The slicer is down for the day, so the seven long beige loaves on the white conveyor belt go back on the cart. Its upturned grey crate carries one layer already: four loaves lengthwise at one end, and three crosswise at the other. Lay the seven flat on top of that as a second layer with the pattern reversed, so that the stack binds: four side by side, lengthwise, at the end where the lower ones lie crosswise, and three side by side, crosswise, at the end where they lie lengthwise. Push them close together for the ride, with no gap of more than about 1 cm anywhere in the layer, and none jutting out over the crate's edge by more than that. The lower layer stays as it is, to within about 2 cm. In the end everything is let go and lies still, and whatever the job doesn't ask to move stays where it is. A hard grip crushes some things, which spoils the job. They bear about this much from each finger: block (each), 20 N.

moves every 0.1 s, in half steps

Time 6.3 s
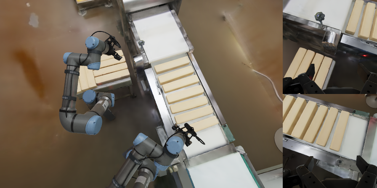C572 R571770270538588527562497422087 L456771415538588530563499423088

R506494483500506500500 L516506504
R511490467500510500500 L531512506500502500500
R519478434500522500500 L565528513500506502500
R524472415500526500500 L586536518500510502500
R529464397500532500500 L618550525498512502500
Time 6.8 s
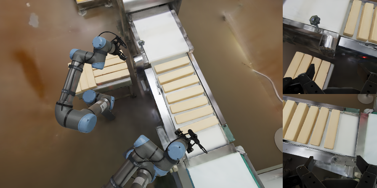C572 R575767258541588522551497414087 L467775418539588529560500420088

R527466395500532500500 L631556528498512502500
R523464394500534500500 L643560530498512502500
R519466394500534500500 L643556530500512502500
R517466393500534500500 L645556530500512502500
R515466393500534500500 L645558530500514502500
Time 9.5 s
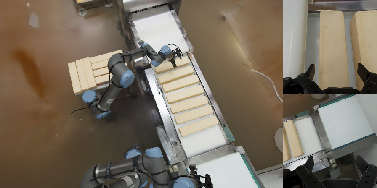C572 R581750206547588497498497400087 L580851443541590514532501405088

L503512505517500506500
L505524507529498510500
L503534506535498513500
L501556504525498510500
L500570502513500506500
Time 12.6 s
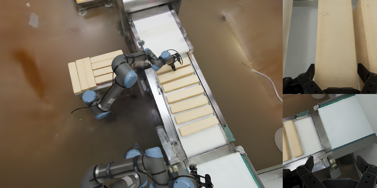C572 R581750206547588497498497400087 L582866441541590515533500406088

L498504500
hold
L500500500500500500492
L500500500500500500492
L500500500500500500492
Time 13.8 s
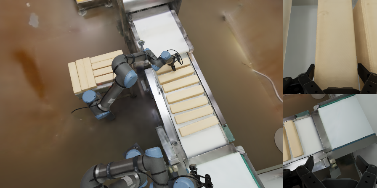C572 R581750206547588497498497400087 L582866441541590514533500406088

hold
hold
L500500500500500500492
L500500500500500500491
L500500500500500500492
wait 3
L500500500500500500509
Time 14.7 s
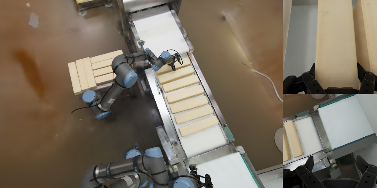C572 R581750206547588497498497400087 L582866441541590514533500406079

L500500500500500500509
L500500500500500500508
hold
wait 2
L500500500500500500491
L500500500500500500491
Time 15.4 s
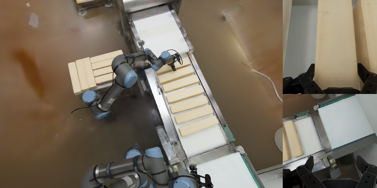C572 R581750206547588497498497400087 L582866441541590514533500406083

L500500500500500500492
hold
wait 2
L500500500500500500509
L500500500500500500509
L500500500500500500508
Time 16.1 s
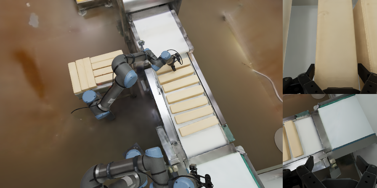C572 R581750206547588497498497400087 L582866441541590514533500406088

hold
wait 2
L500500500500500500491
L500500500500500500491
L500500500500500500491
hold
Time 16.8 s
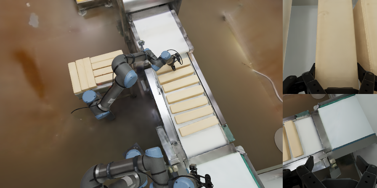C572 R581750206547588497498497400087 L582866441541590514533500406078

hold
hold
L500500500500500500510
L500500500500500500510
L500500500500500500509
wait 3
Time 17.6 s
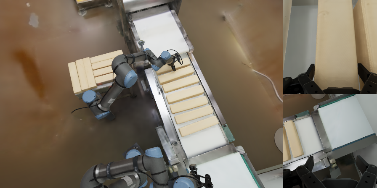C572 R581750206547588497498497400087 L582866441541590514533500406088

L500500500500500500489
L500498500500500500489
L500498500500500500490
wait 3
L500488500
L500478500
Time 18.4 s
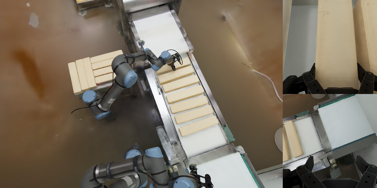C572 R581750206547588497498497400087 L582866441541590514533500406078

L500456500
L504436503
L504414503
L504404503
L504414503
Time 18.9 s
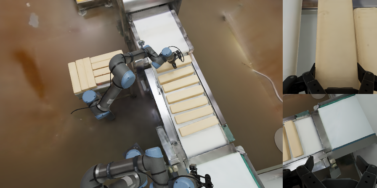C572 R581750206547588497498497400087 L582853440540591514533500406078

L504434503
L502464502
L502478502
L502488502
L502490500
L502490500
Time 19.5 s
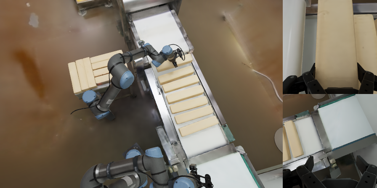C572 R581750206547588497498497400087 L582848440540590514533500406078

L502490502
L502492500
L502494500
L502496500
hold
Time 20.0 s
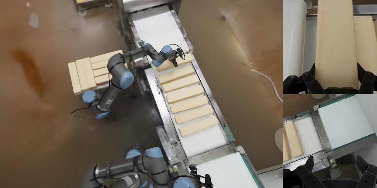C572 R581750206547588497498497400087 L582847441541590514533500406078

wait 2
L498482500
L498466500
L483434492
L470414486
L430406468
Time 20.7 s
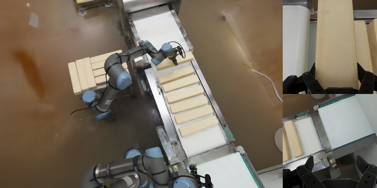C572 R581750206547588497498497400087 L578834439541590515533500406078

L403414458
L372440448
L362456450
L351482457498502500500
L348488463
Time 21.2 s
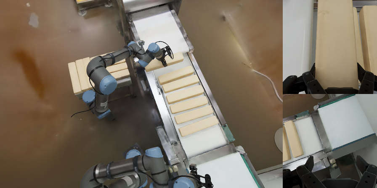C572 R581750206547588497498497400087 L550822428541590514532500405078

L347498471498504500500
L344500474
L343502482500504500500
L342502486500504500500
L344502492500506500500
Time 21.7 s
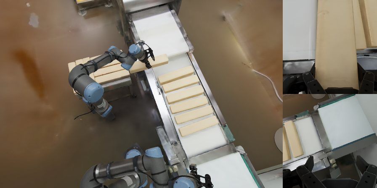C572 R581750206547588497498497400087 L515822424542590513530500404078

L343502494
L343504496498504500500
L343504496498504500500
L343504498498506500500
L342502500
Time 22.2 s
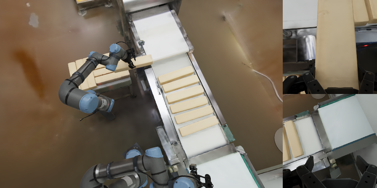C572 R581750206547588497498497400087 L483822423542590511526499404078

L342506500498504502500
L342508500
L345518499498504500500
L345524499
L349536495
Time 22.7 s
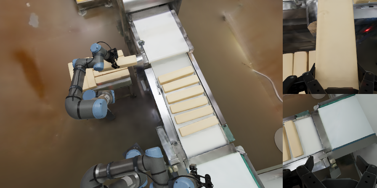C572 R581750206547588497498497400087 L444825423542590509524499403078

L350542491
L355556486
L357564484
L362574477
L364578473
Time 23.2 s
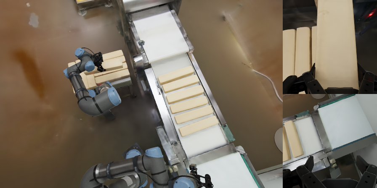C572 R581750206547588497498497400087 L412837420542590509524499403078

L369582466498498500500
L372582462498496500500
L375582452498494500500
L378582445498494500500
L389580438498492498500
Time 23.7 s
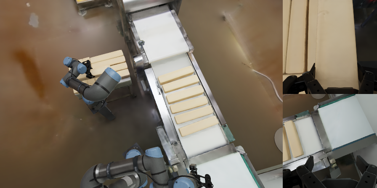C572 R581750206547588497498497400087 L383855410541591510527498404078

L398578435498492498500
L428576450498492498500
L455572463
L486558484
L495546489
